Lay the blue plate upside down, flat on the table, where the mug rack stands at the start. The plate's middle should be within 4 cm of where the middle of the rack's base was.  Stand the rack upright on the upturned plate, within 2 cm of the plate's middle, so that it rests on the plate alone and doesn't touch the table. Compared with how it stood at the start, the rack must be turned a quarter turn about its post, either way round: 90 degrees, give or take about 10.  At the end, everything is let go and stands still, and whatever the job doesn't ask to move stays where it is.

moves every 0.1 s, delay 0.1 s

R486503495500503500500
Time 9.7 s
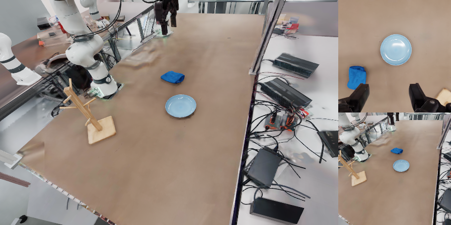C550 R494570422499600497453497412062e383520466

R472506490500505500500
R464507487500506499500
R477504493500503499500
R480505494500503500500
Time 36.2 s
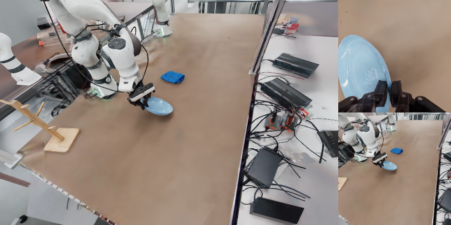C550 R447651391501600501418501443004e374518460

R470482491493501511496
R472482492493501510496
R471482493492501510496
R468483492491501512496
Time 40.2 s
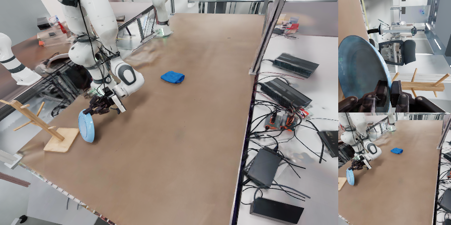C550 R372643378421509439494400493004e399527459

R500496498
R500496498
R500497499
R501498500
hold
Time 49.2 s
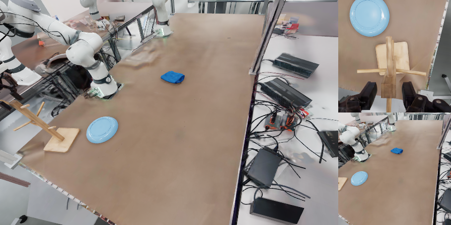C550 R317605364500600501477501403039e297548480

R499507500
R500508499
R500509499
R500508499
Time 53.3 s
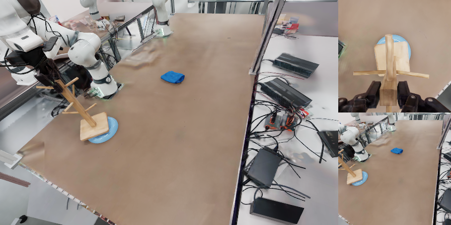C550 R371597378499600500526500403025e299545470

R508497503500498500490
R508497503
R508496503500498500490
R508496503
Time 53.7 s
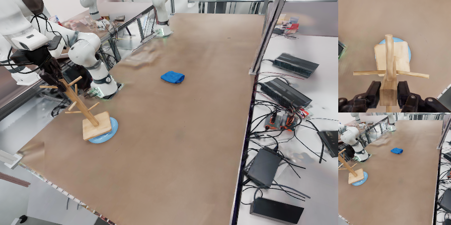C550 R374597379499600500529500404025e300544469

R507497503500498500490
R504497502
R502497502
R501496501
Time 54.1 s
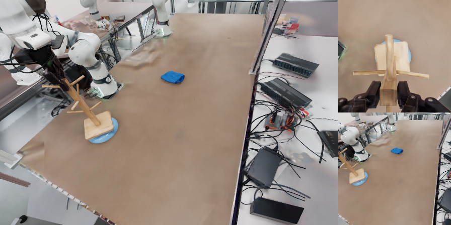C550 R376597379499600500531501405025e300544468

R501496501
R501496501
R501496501
R501496501
R500498501
hold
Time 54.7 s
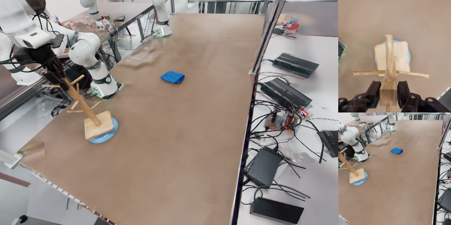C550 R377596379499600500531500405025e301543469

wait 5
R500503500
R500507500
R500509500
R500508499
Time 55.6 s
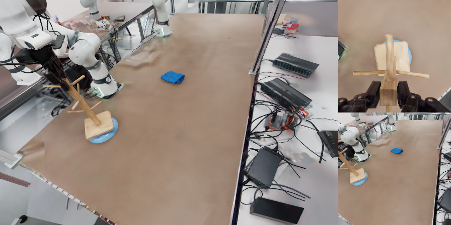C550 R376598380499600501531501405025e301543469

R500507499
R500507499
R500506498
R500503499
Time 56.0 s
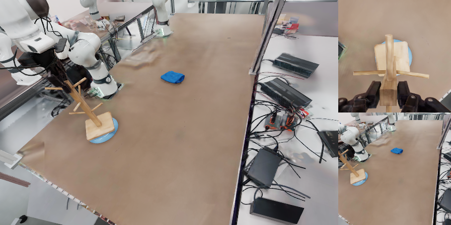C550 R376601380499600501531501405025e300544469

hold
hold
hold
hold
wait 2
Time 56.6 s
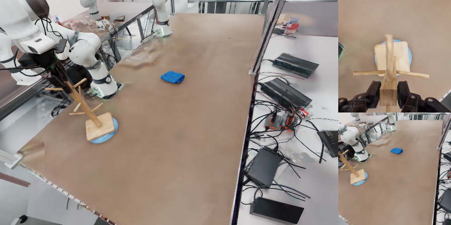C550 R376601379499600500531501405025e300544469

hold
R500500499500500500514
R500500499500500499513
R500500499500500499513
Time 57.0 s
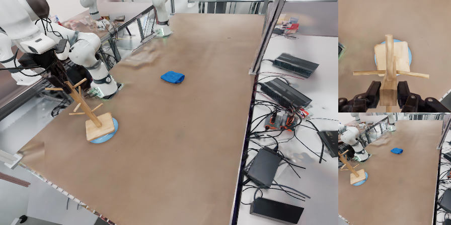C550 R376601379499600500531500405027e300544469

R500500500500500500509
R500502501
R500502501
R499502501
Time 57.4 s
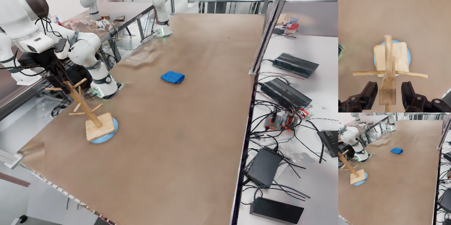C550 R377601379500600500531500405038e300545469

hold
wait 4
R500483500500500500523
R500465500500500500523
R500448501501499500522
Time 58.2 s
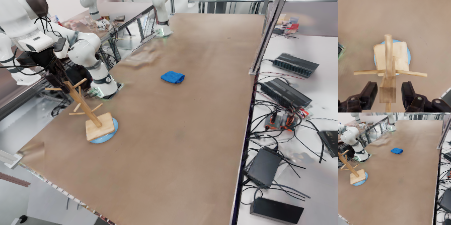C550 R376594379500600499530499405045e301543469

R501446501501499500516
R500468500501500500510
R500491501
R500505501
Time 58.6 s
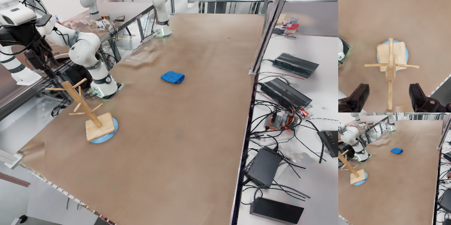C550 R376580379499600500531500405062e304540468

hold
hold
hold
hold
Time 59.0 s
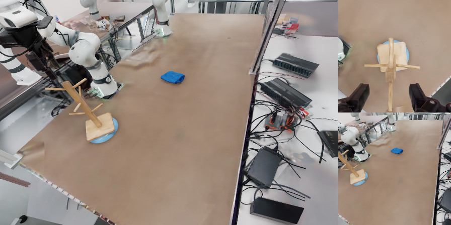C550 R376581379500600500531500405062e304540468

hold
hold
hold
hold
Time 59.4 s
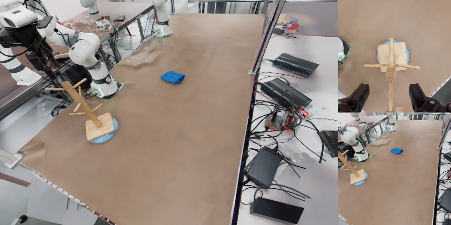C550 R376581379500600500531500405062e304540468

hold
hold
hold
hold
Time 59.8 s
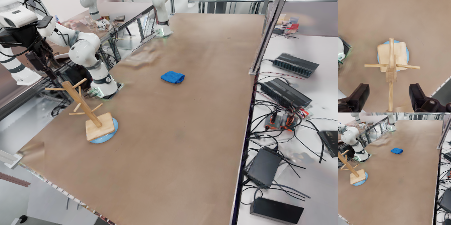C550 R376581379500600500531500405062e304540468

hold
hold
hold
hold
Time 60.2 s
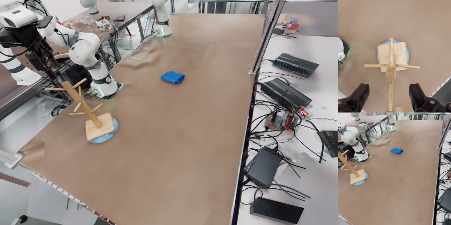C550 R376581379500600500531500405062e304540468

hold
hold
hold
hold
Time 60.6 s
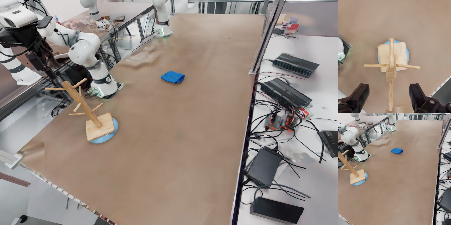C550 R376581379500600500531500405062e304540468

done
